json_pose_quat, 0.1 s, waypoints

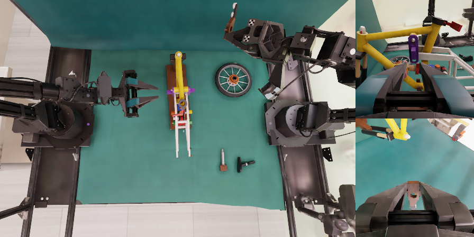R 146 -116 398, 46 75 -48, -22 62 75, 19. L 65 89 228, 5 -100 2, -99 -6 -14, 21. Camera -150 25 793, 22 -2 -97, 0 -100 2
{"right": {"position": [0.146, -0.116, 0.398], "rotation": [0.266, 0.006, 0.859, 0.437], "gripper": 0.019}, "left": {"position": [0.065, 0.089, 0.228], "rotation": [0.455, 0.471, -0.515, 0.553], "gripper": 0.021}}

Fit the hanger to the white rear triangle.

{"right": {"position": [0.117, -0.084, 0.391], "rotation": [0.203, 0.021, 0.847, 0.491], "gripper": 0.000}, "left": {"position": [0.064, 0.089, 0.228], "rotation": [0.453, 0.469, -0.514, 0.557]}}
